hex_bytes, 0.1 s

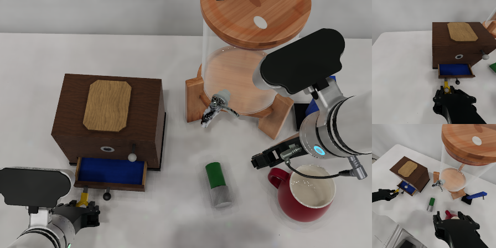R 139 576 240, -14 95 27, 88 0 47, 62. L -183 725 193, 3 87 50, 100 1 -6, 26. Camera 768, 0 90 44, 100 0 0

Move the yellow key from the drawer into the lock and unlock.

80080080080080080000088E7F5857800800800FFF
